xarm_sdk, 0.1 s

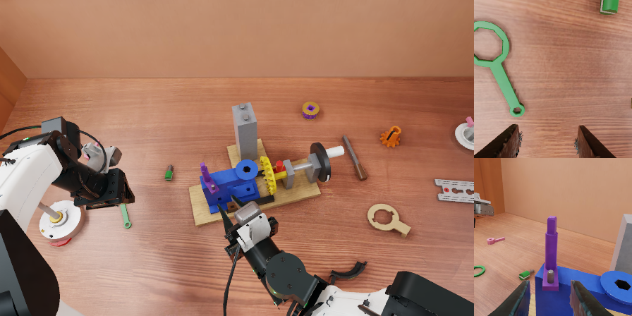R 272 71 180, 81 59 -1, 59 -81 2, 28. L 313 324 95, 10 -23 -97, 12 -96 24, 39. Camera 54 8 754, 49 8 -87, 5 -100 -6
right.set_servo_cartesian([271.9, 71.3, 179.9, 115.6, -88.7, 100.7])
right.set_gripper_position(258)
left.set_servo_cartesian([313.4, 323.5, 95.3, 166.0, -4.0, 8.1])
left.set_gripper_position(359)

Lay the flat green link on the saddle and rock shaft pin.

right.set_servo_cartesian([271.0, 71.3, 184.5, 87.2, -89.2, 129.1])
right.set_gripper_position(260)
left.set_servo_cartesian([320.0, 343.8, 85.4, 174.5, -0.8, 17.2])
left.set_gripper_position(357)
